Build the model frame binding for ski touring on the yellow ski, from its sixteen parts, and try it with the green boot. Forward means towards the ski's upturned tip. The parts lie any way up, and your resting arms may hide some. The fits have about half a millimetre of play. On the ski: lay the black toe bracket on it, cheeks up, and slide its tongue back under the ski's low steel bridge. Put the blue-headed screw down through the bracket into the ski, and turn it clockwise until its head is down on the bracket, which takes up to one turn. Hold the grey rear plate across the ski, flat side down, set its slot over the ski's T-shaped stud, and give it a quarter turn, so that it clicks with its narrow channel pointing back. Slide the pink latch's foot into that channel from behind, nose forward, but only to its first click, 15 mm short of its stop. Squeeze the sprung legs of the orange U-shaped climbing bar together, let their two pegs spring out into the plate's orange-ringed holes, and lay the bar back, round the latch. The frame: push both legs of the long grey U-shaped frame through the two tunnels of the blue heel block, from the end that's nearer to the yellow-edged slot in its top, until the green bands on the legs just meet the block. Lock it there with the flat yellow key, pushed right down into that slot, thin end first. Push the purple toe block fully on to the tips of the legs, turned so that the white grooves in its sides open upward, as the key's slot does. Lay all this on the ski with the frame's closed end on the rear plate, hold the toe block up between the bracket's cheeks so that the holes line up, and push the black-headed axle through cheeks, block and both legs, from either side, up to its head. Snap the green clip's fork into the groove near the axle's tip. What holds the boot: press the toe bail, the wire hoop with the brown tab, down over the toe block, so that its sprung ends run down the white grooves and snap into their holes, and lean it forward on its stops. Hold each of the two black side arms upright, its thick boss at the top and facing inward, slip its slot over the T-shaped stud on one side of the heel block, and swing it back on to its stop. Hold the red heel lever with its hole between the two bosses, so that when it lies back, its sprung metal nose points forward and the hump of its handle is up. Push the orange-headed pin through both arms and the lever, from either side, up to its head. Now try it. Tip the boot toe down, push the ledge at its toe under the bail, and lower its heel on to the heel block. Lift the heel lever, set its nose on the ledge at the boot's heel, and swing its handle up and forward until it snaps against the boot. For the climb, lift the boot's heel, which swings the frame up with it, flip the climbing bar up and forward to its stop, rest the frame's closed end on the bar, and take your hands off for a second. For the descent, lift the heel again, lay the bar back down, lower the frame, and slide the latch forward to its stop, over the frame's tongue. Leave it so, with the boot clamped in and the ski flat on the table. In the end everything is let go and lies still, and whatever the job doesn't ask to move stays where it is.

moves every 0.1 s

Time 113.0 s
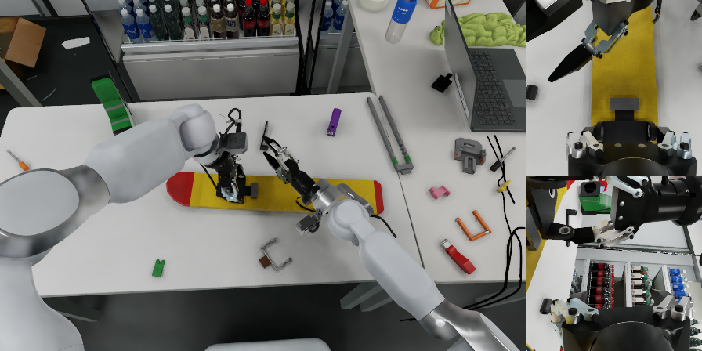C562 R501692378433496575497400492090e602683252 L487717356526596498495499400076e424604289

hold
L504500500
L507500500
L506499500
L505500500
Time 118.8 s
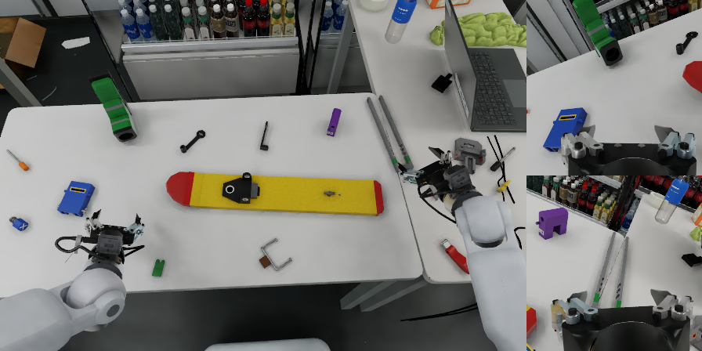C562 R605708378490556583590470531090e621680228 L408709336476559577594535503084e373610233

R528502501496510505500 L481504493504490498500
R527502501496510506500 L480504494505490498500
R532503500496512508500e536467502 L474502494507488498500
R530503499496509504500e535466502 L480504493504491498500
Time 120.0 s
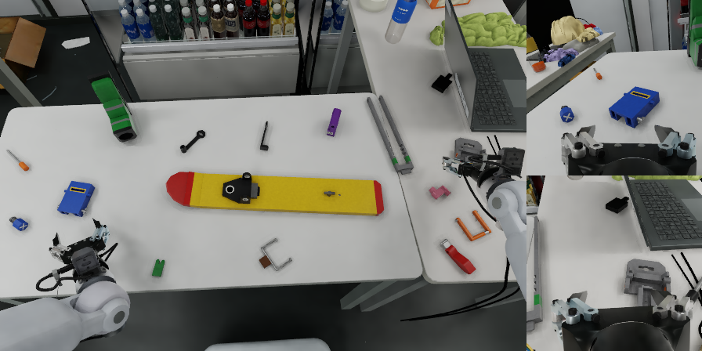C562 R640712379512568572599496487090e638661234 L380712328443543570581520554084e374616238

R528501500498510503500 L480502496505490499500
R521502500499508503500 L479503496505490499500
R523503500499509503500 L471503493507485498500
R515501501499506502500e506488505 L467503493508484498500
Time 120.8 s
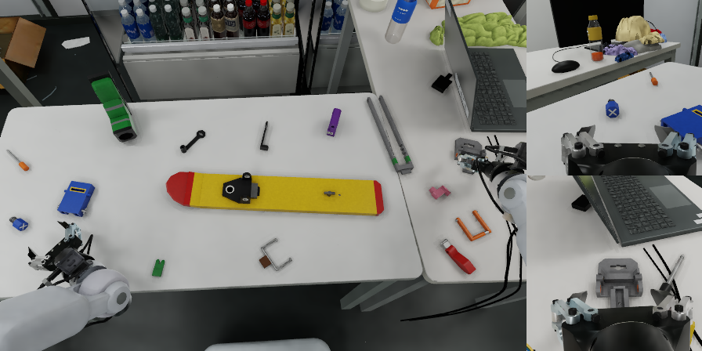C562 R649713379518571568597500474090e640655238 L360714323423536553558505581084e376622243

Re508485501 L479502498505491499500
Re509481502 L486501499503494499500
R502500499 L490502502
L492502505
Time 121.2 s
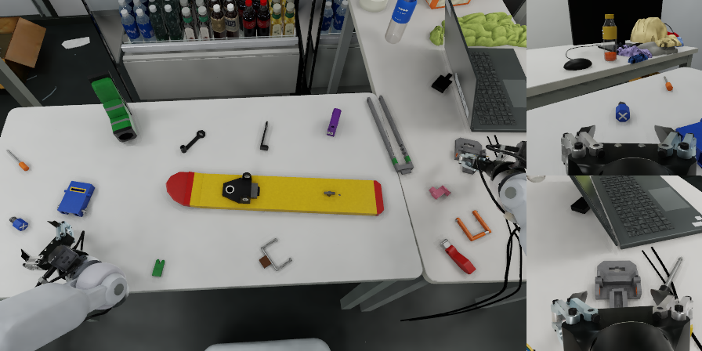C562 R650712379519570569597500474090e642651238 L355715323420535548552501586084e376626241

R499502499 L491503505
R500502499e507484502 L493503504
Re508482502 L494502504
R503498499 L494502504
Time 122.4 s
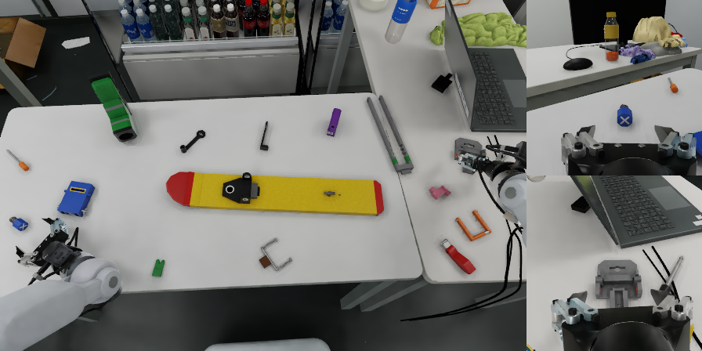C562 R650713379518571568597500474090e644646239 L350717326419534548551500586084e376626242

hold
hold
hold
hold
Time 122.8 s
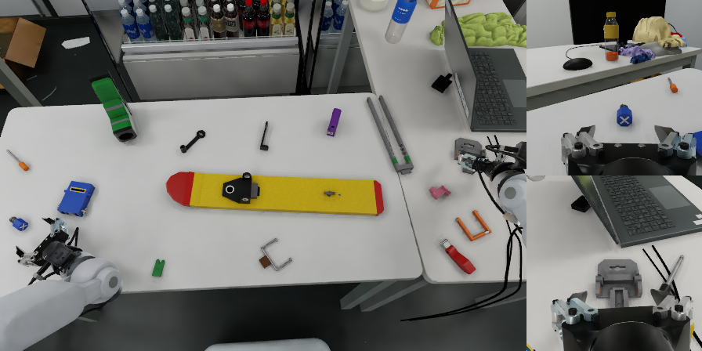C562 R650713379518571568597500474090e644645239 L350717326419534548551500586084e376627242

hold
L500500500500500500460
L500500500500500500460
L500500500500500500469
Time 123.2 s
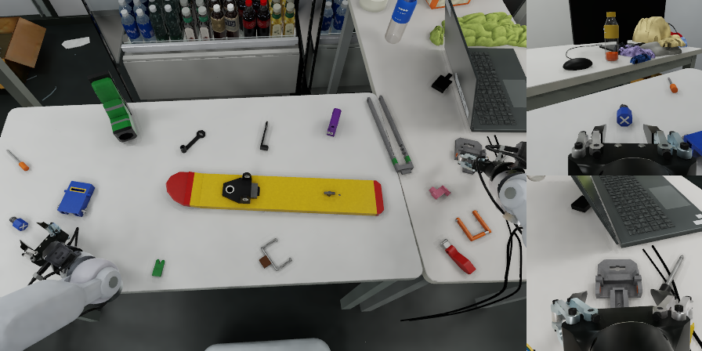C562 R650713379518571568597500474090e644645239 L350717326419534548551500586049e376627242

L500500500500500500488
hold
hold
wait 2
L495502504
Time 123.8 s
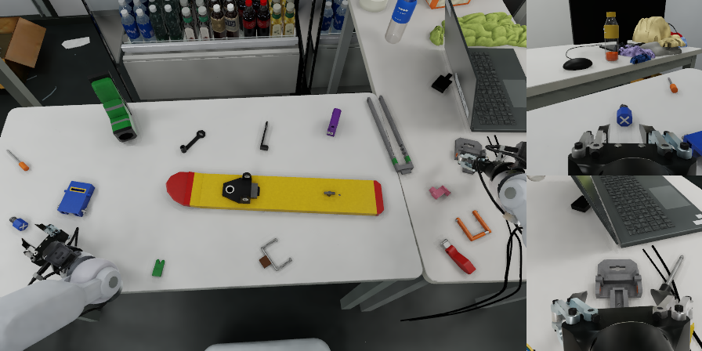C562 R650713379518571568597500474090e644645239 L350717326419534548551500586042e377627242

L490504507
L485504509
L484504509e504496510
L486504508e505495511
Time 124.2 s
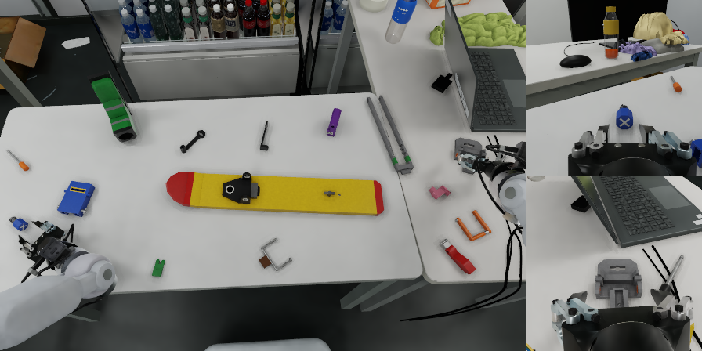C562 R650713379518571568597500474090e644645239 L345720329419535548551500586042e377627244

L490500506
L492501503
L493501504
L493502504
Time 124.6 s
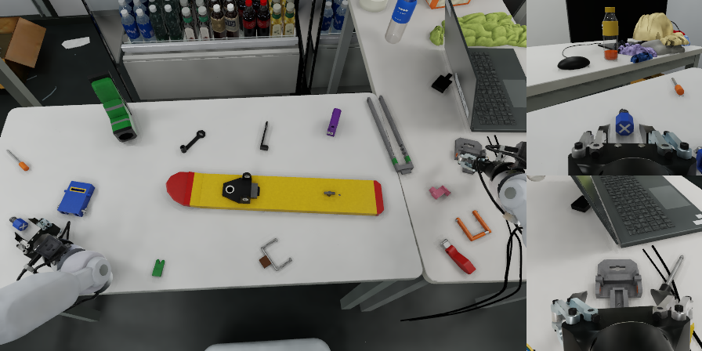C562 R650713379518571568597500474090e644645239 L342720331419534548551500586042e378626246

L494502504e503497507
L495502502e503496507
L495499503
L494500503
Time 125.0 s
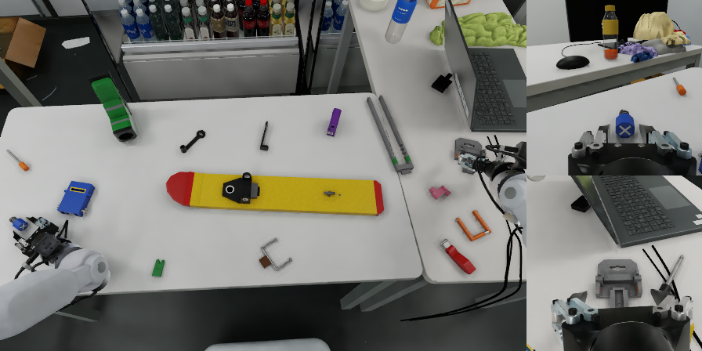C562 R650713379518571568597500474090e644645239 L340721332419534548551500586042e379626247

L496501502
hold
hold
hold
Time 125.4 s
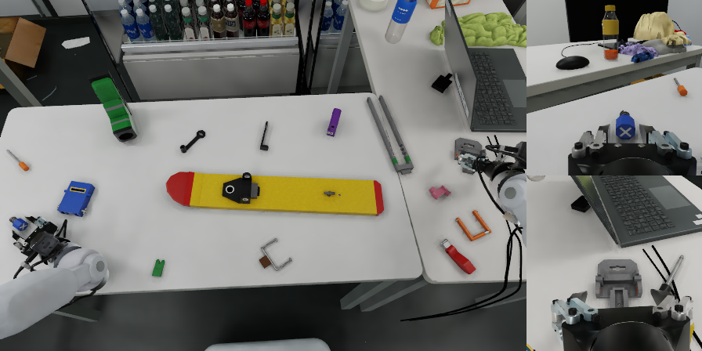C562 R650713379518571568597500474090e644645239 L339721333419534548551500586042e379626247

L500500500500500500469
L500500500500500500469
L500500500500500500480
L500500500500500500487
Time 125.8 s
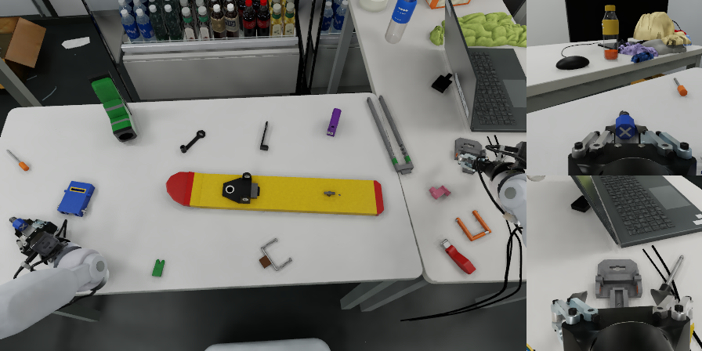C562 R650713379518571568597500474090e644645239 L339721333419534548551500586025e379626247

L500500500500500500487
L500500500500500500487
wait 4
R500498496 L500486500
R499496493 L500473500
R498498495 L506467502497505502490
R496500498 L513469502493509504490
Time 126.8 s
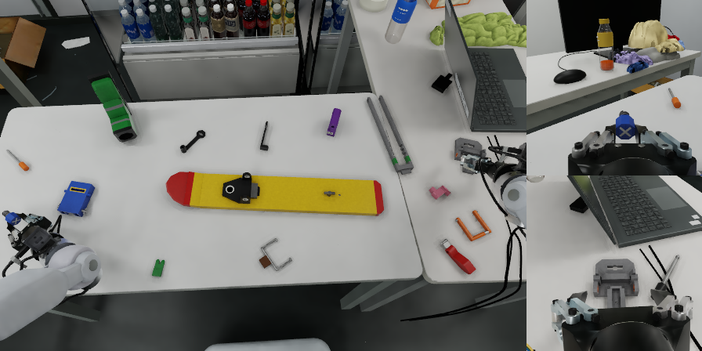C562 R650712377519571568596500474090e645644238 L340711333421534550555505583025e376621242

R497501499e503492501 L521476501490511505490
R498501500e503491502 L527481504489513506490
L530485504489513506490
L529486503489513506490
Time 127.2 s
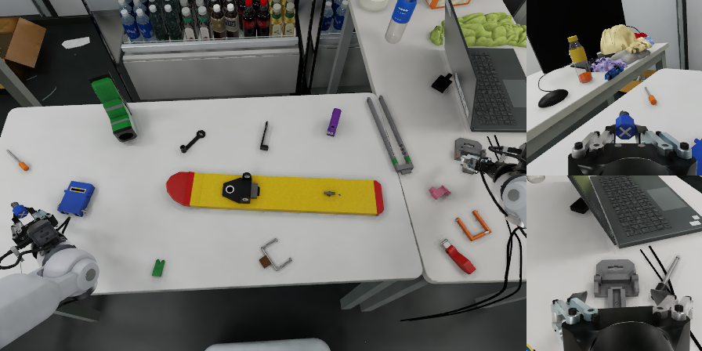C562 R650711377519570569596500474090e646642238 L350703335427536558568524569026e374615236

R498502499 L530487503489513506490
R498502499 L530488503489513506490
L531490504489513506490
Re502491503 L532492504490513506490
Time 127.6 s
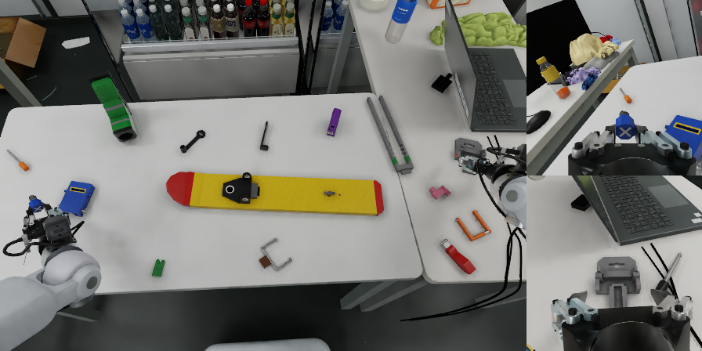C562 R649712377518571568597500474090e646642238 L362699337436541565576541550026e372612232

R501498501e503490503 L533493505490514506490
R502499500 L532495504489514506490
L532495504489513506490
L532495504489513506490
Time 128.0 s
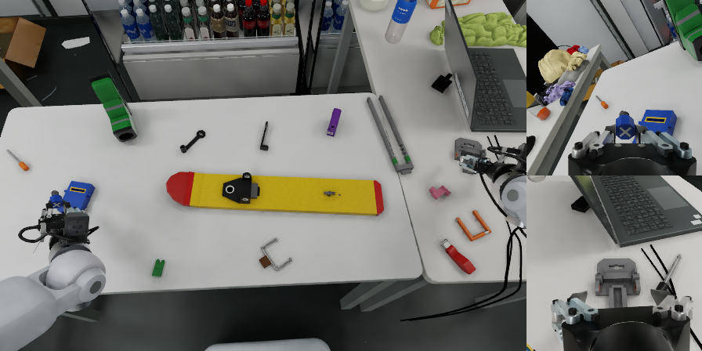C562 R650712377518571568597500474090e646640239 L375697339445547569579555526026e372610231

L533495505489513506490
L533495505490513506490
L534496506490514506490
Re502492502 L533497505489514506490
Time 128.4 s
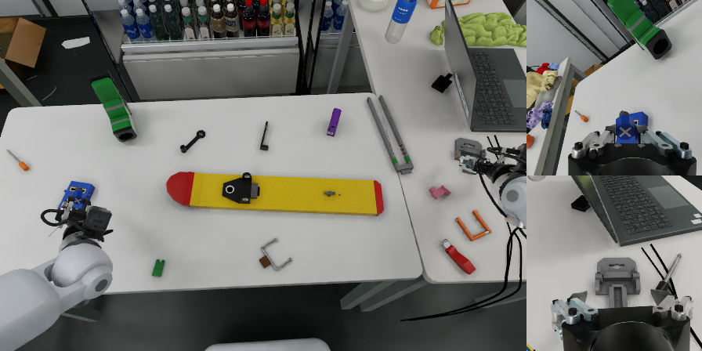C562 R649712377518571568597500474090e646639239 L388696342454555570577564500026e373606233

Re502492503 L533496505489513506490
L533496506490513507490e510476520
L533497506490514507490e514470524
L531498504489514507490
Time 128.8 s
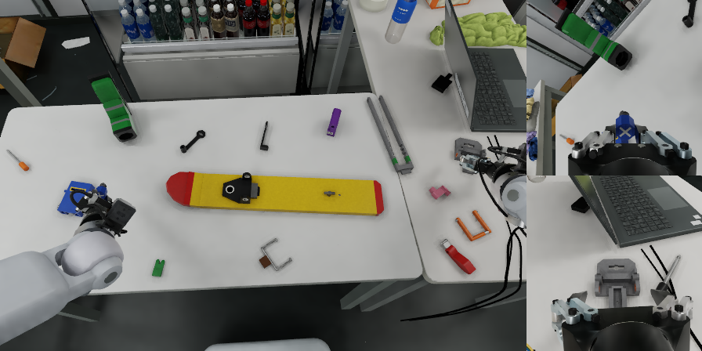C562 R650712377518571568597500474090e647638239 L402696344463562569568569474026e378597241

L530499504489513507490
L531498505489513507490e525465528
L531498506489514507490e532459531
L528496507490514508490
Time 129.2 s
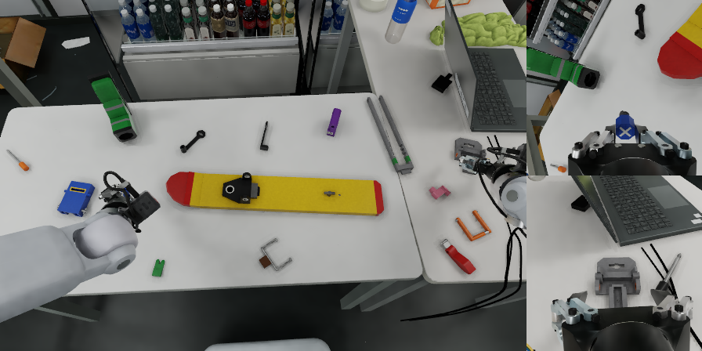C562 R650712377518571568597500474090e647638239 L415696346471571564554567449026e388584252

Re501493502 L526498505490513508490
Re501493502 L529498506490513507490e541465526
L530497507490513507490e549462526
L527495508490513508490
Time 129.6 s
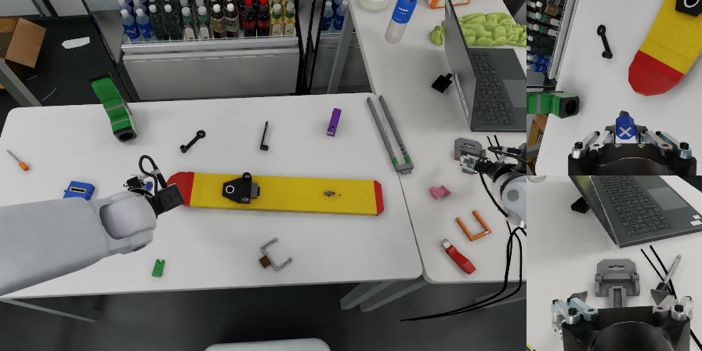C562 R650711377518570569597500474090e647636240 L428697348475579556536561430026e404571263

L526498507489513508490
L528497508490513507490e553474518
L530496509490513507490e559474517
L526496508490513508490
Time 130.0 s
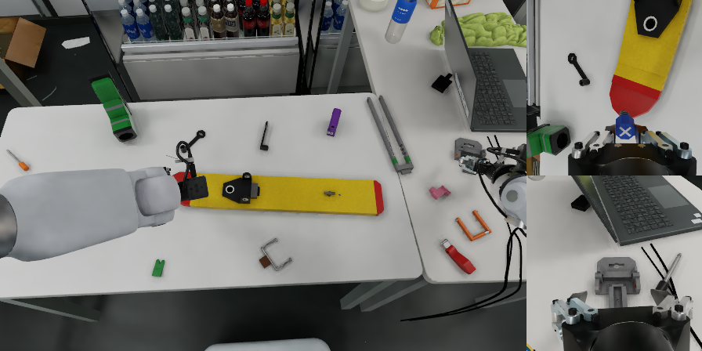C562 R650712377518571568597500474090e647636240 L441697350478586546515550415026e424562270

L526497509491513507490
L528498508490513507490e547492510
Re501494502 L530499508490513507490e546496511
Re501493502 L529499509490513508490
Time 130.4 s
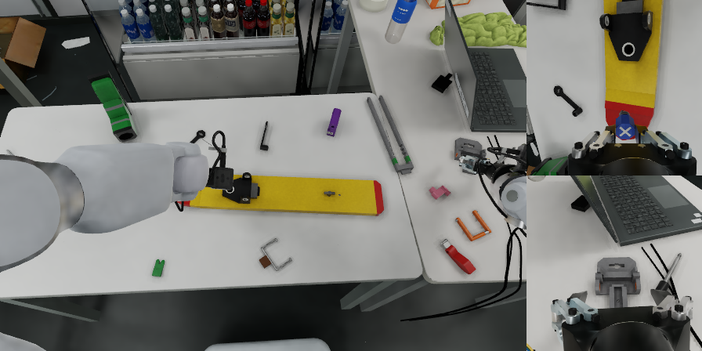C562 R650712377518571568597500474090e647635240 L453697352477590536493535407026e441560275

L529500508490513507490
L531500509490513506490e520512512
L530500509490513506490e513517513
L533502509490513506490
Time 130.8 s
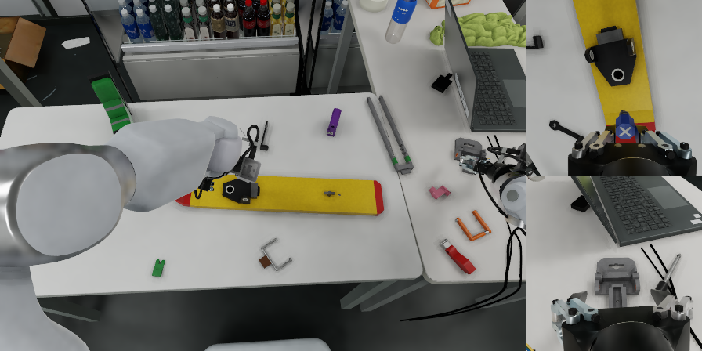C562 R650712377518571568597500474090e647635240 L465698354474593525472517406026e450565280

L532503508490513506490
L526503508492511505490e505524515
L520502507495507503490e496522513
L515507504496505501490
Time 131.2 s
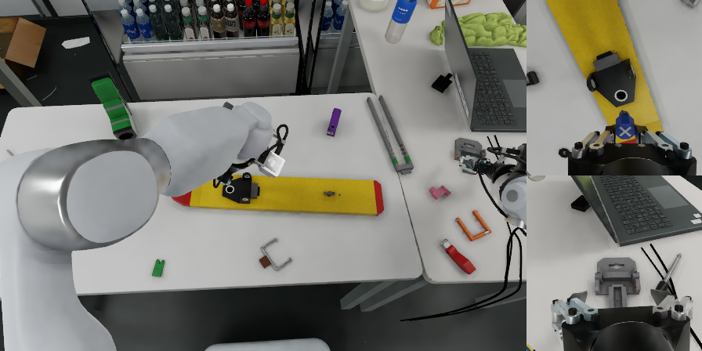C562 R650712377518571568597500474090e647634241 L475699357471594518458504410026e455573286

L510510503497504501490
L505511502497503501490
L505509501498502501490e490518508
L504507502499502501490e487517508
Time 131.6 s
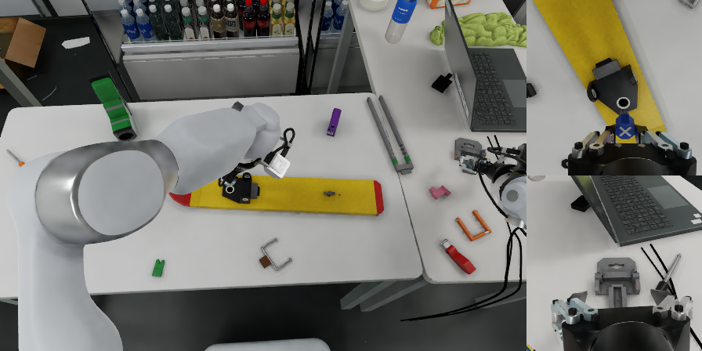C562 R650712377518571568597500474090e647634241 L477703357469594516454500411026e454579289

Re501494502 L505508500
Re501494502 L502507500
L499507501e487513505
L499505501e484515505
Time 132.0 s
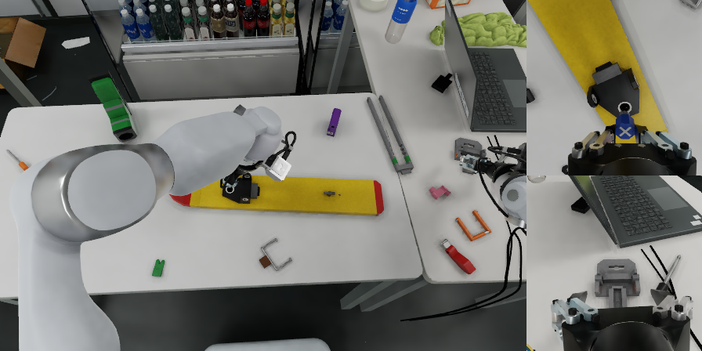C562 R650711378518570569597500474090e648633241 L477706358469594516453500412026e451583290

L502503499
L502500500
hold
hold
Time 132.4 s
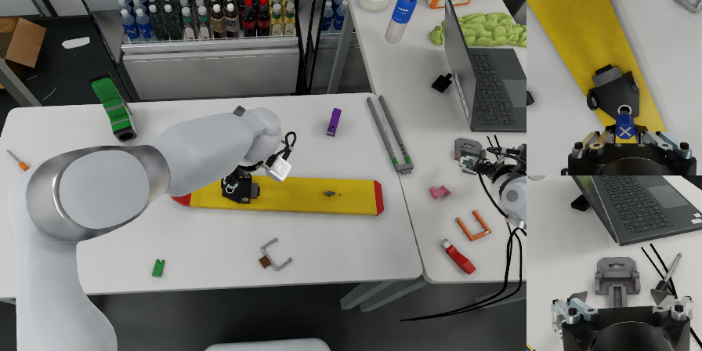C562 R650712377518571568597500474090e648633241 L478706357470594516453500412026e449585291

hold
hold
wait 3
L499506500
L497511500
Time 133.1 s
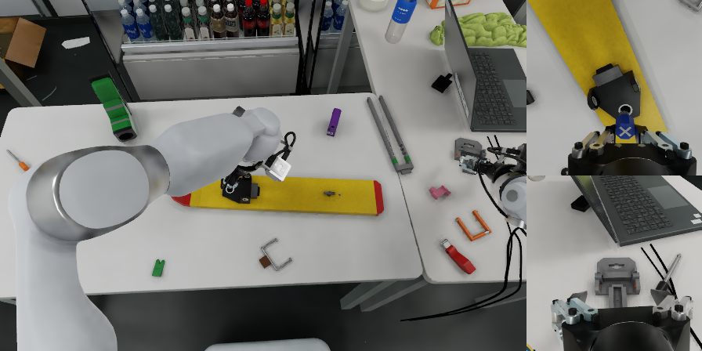C562 R650712377518571568597500474090e648633241 L478707358470594516453500412026e449586291

L497509499
L498506499500500501490e491514504
L500506500e489516504
L504509497
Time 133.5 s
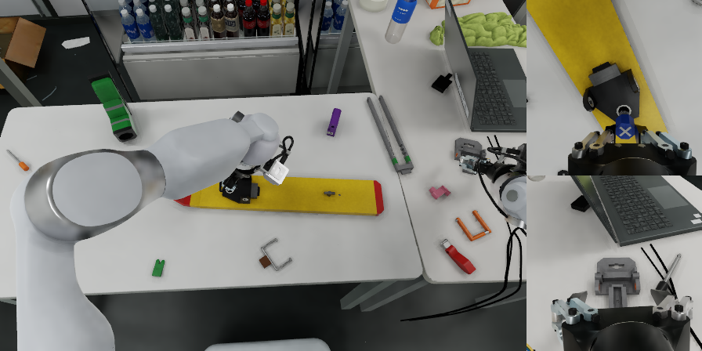C562 R650712377518571568597500474090e648633241 L477710358469594516453500412026e446590292

L503506499
L501503500
L500503500e493510502
L500503499e491512502
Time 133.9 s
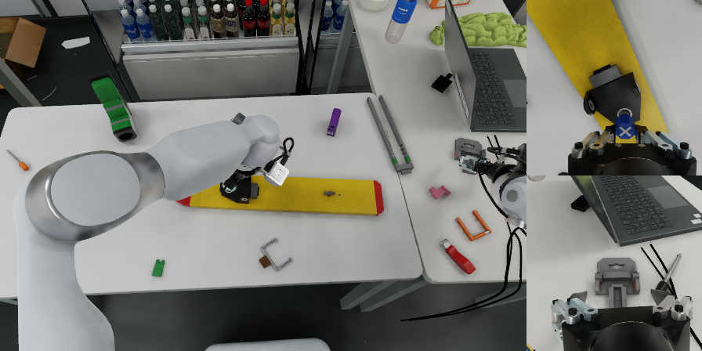C562 R650712377518571568597500474090e648633241 L477711358469593517453500412026e445592292

L502503497
L503502498
L503502499
L502503499
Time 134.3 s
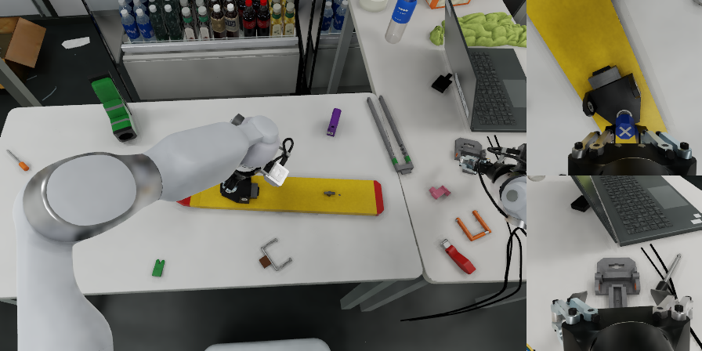C562 R650712377518571568597500474090e648633241 L477712358469594516453500412026e443594293

L502502500e494511502
L501502500e493512502
L502503498
L501502498
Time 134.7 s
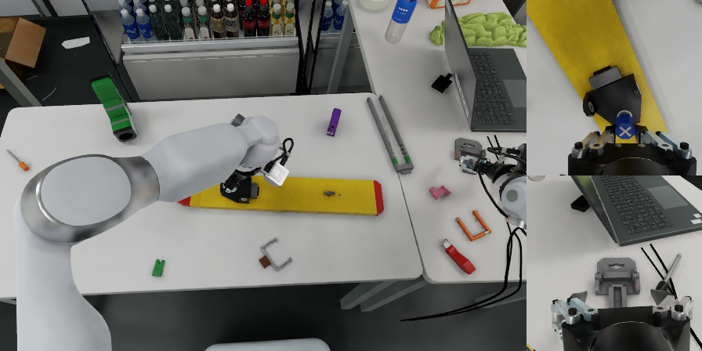C562 R650712377518571568597500474090e648633241 L477712358469594516453500412026e441597293

L501503498
L501504498
L502506498e496511502
L502506498e496511502
L502505498
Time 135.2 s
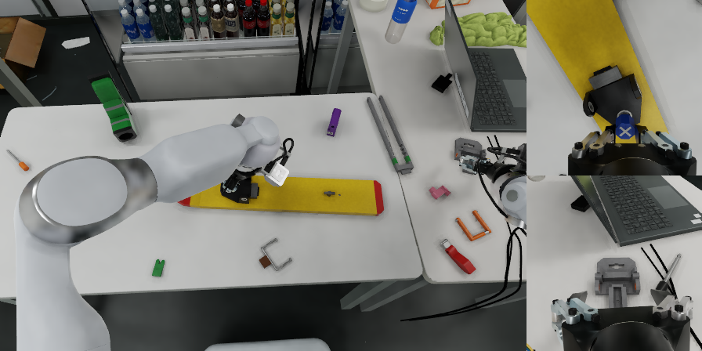C562 R650712377518571568597500474090e648633241 L477712358469594516453500412026e440598293

L502505498
L502505498
L501505498
L501505498
L502505498
L502505498
L502505498
L501505498
L501505498
L502505498
L502505498
L502505498499505500490
L502504498499510500490
L502504499500515499490
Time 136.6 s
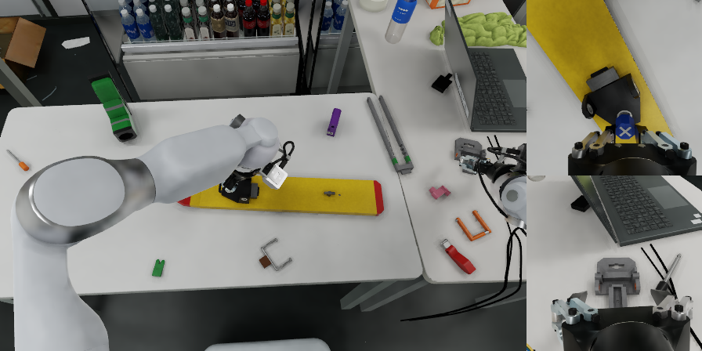C562 R650712377518571568597500474090e648633241 L477712358470594518445499416026e439598293

L502504499500518499490
L501504498500519500490
L501504498500520500490e484502497
L502504498500520500490e482504496
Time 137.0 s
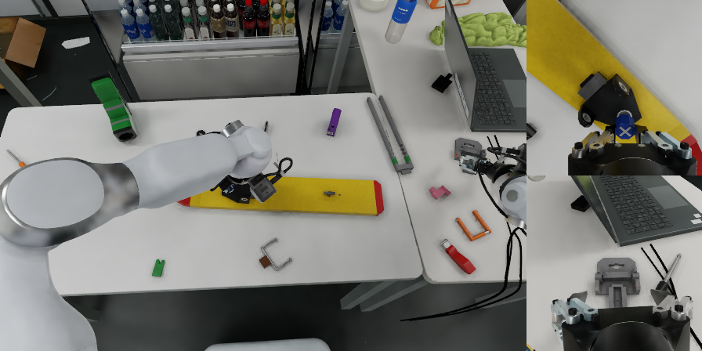C562 R650712377518571568597500474090e648633241 L477712358477594526424499435026e434596291

L502504498499519499490
L502504498499519499490
L501504498500519499490
L501505498500519500490
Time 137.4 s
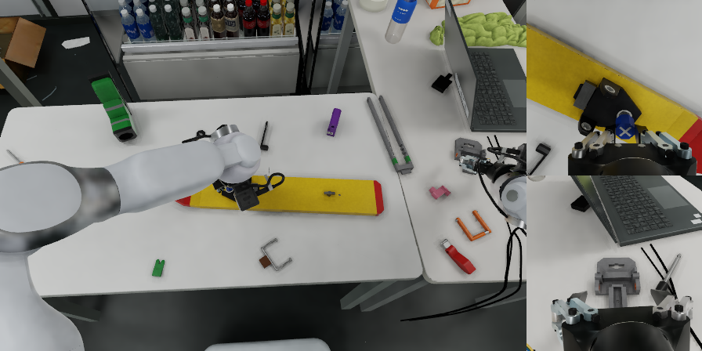C562 R650712377518571568597500474090e648633241 L478712359485594532409499459026e428594289

L502505497500519500490
L501505497500519499490
L501505497499519499490
L501505497499519500490
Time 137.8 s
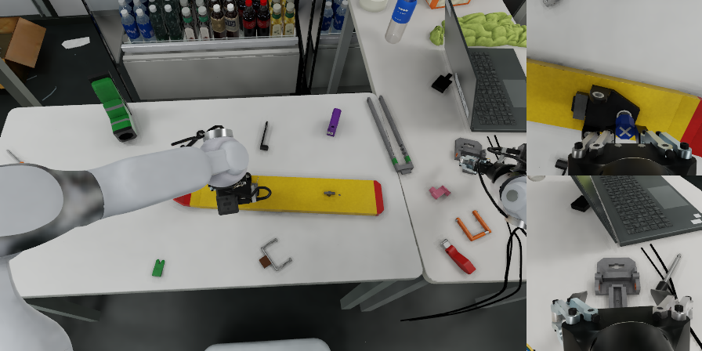C562 R650712377518571568597500474090e648633241 L478712358495594535401499486026e424592287

L501505498499519500490
L501505497499519499490
L501505497500519499490
L501505497500519500490
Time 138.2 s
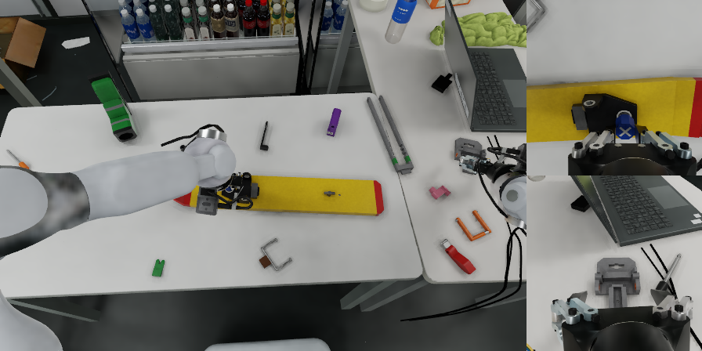C562 R650712377518571568597500474090e648633241 L479712358505594535401499515026e421590285

L501505497499518500490
L501505497499518499490
L500506497499518499490
L500506497499518500490
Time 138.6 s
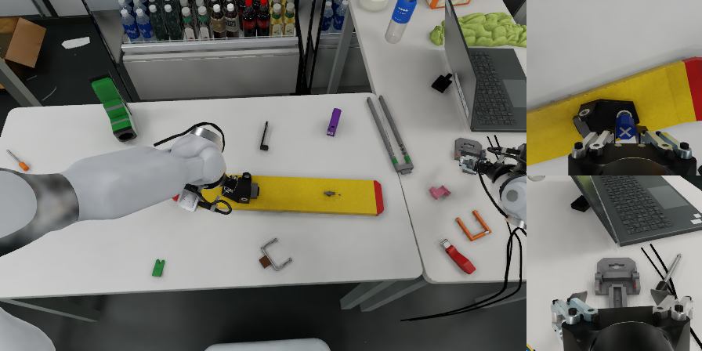C562 R650712377518571568597500474090e648633241 L479712358514594532409500542026e419589284

L500506497499519500490
L500506497499519500490e508493501
L500506497499518500490e512491502
L499506498500518501490
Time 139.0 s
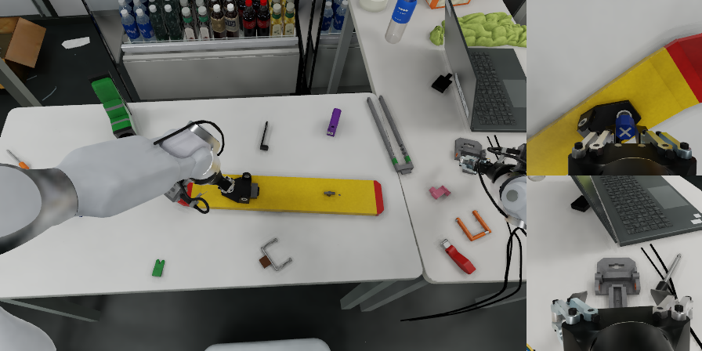C562 R650712377518571568597500474090e648633241 L479712358523594526425500566026e421587284

L499506498500518500490
L500506497500519500490
L500506497499519501490e513498505
L500506498499518501490e514499505
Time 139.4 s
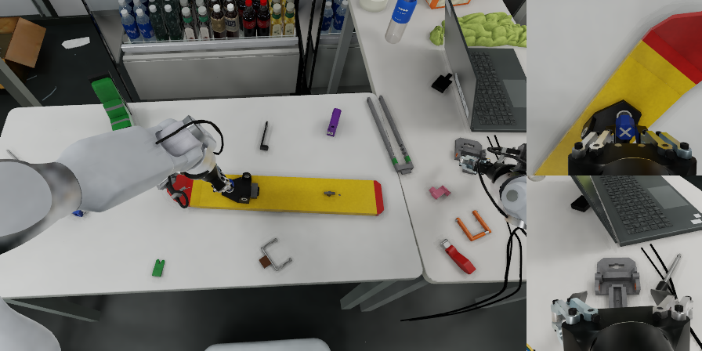C562 R650712377518571568597500474090e648633241 L479712357530594519446500584026e424586285

L499506498500519501490
L499506498500519500490
L499507498499518500490
L499507498499518501490
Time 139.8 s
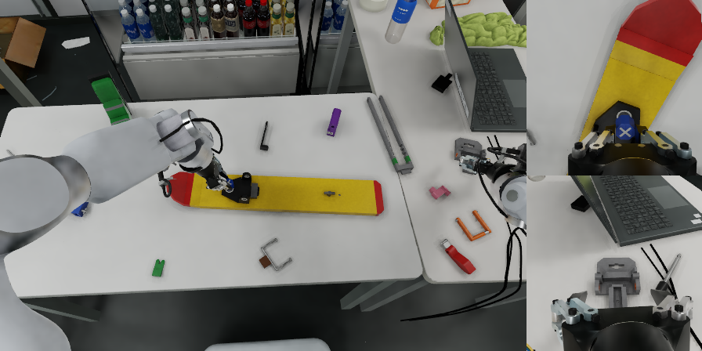C562 R650712377518571568597500474090e648633241 L480712357534593510472500596026e427587286

L499507498500518501490
L499506498500519501490
L500506498500519500490
L499506499500518500490e504514506
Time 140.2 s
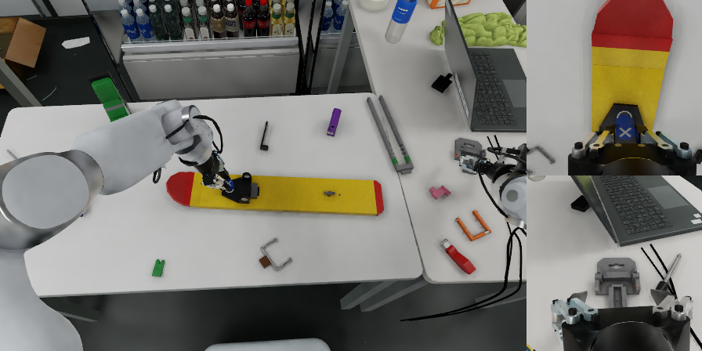C562 R650712377518571568597500474090e648633241 L480713356536593500501500600026e431590289

L499506499500518501490e504516506
L499506499500518501490
L499503500500518500490
L499503500500519500490
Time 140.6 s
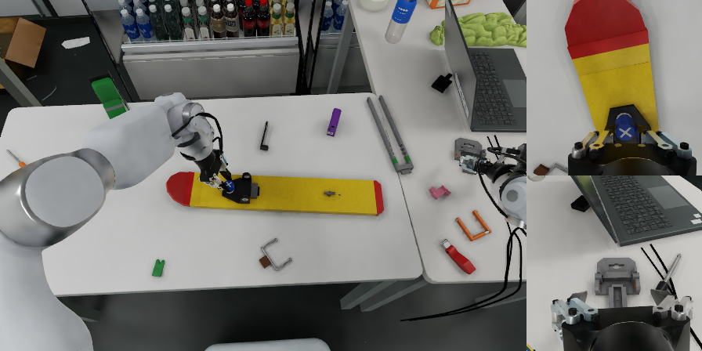C562 R650712377518571568597500474090e648633241 L479714356535593490528499596027e434595291

L499503500500519501490
L499503500500519501490
L499503500500519501490e507518505
L500503500500519501490e505519504
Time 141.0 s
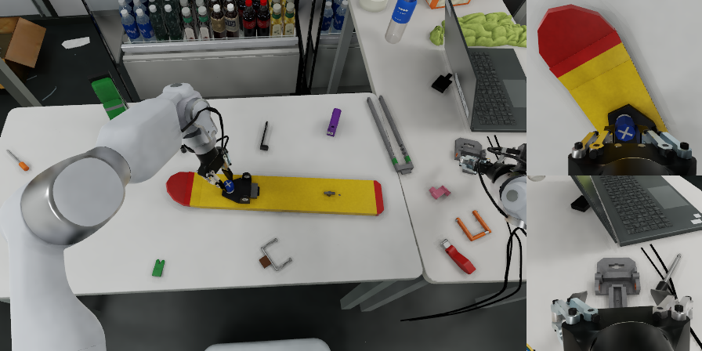C562 R650712377518571568597500474090e648633241 L479714356530594481554499584028e438600293

L501503500500518500490
L501503499500518500490
L500502499499518500490
L500502499499515500490
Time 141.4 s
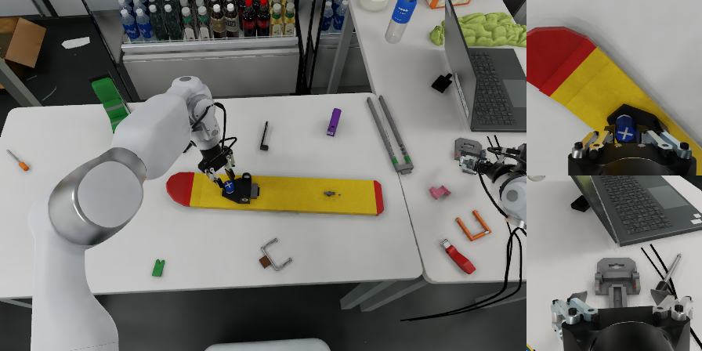C562 R650712377518571568597500474090e648633241 L479714355525594475573499568028e441606294

L500502500500512500490e502515502
L500501500500506500490e498511500
hold
hold
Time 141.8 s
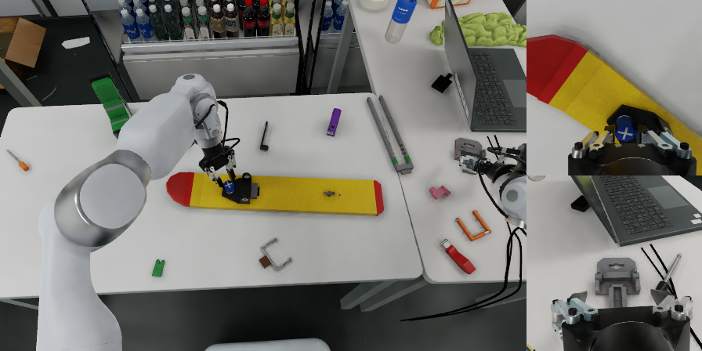C562 R650712377518571568597500474090e648633241 L478714355522594472580499560027e442609295

hold
hold
L500501499500500500514
L500501499500500500512
L500501499500500500509
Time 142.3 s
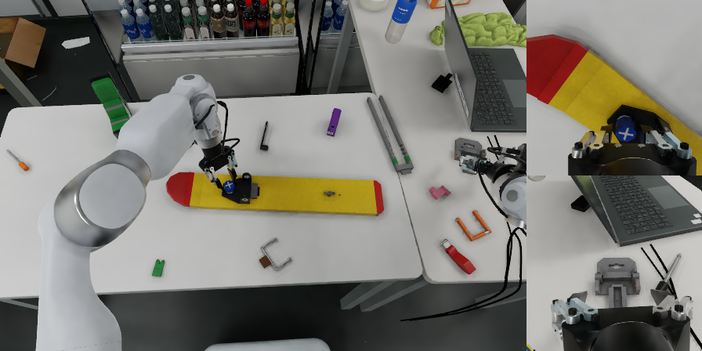C562 R650712377518571568597500474090e648633241 L478714355522594472580499561037e442609295

hold
hold
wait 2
L500499501500496501500
L500498501500491501500
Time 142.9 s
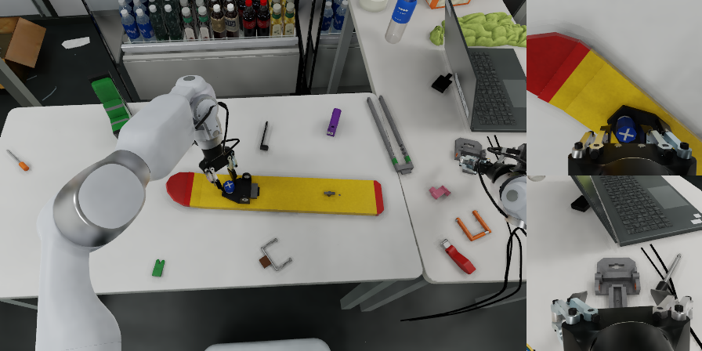C562 R650712377518571568597500474090e648633241 L479715355522594473577500564038e441608295

L501497501501486500500
L500497501501484500500
L500498499501483501500e480492495
L501499498501483501500e481492495
